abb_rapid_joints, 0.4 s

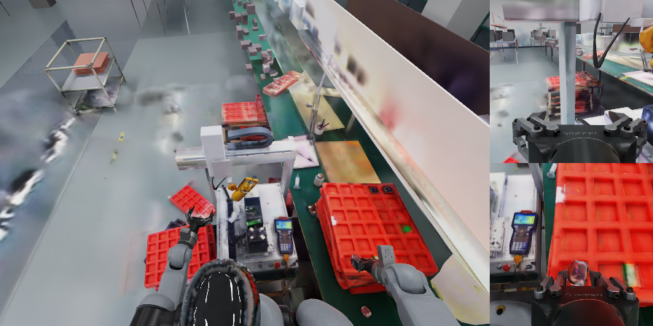R joints -24 -52 -36 132 100 -31 -12, 256 -474 301, 48 2 -88, 4 -100 0, 36. L joints 85 -78 -34 -117 -11 26 6, 540 215 192, 95 -16 -26, -17 -99 0, 102. Camera -61 -50 1282, 64 4 -76, 3 -100 -2
T_ROB_R: MoveAbsJ [-24.3,-51.8,-35.7,132.0,99.8,-31.1,-12.0], vmax, fine, tool0;
T_ROB_R: g_MoveTo 36.3;
T_ROB_L: MoveAbsJ [85.1,-77.8,-34.1,-117.1,-10.9,26.1,5.5], vmax, fine, tool0;
T_ROB_L: g_MoveTo 101.8;

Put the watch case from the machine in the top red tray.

T_ROB_R: MoveAbsJ [-30.6,-52.7,-35.5,132.3,100.9,-25.4,-11.7], vmax, fine, tool0;
T_ROB_R: g_MoveTo 22.2;
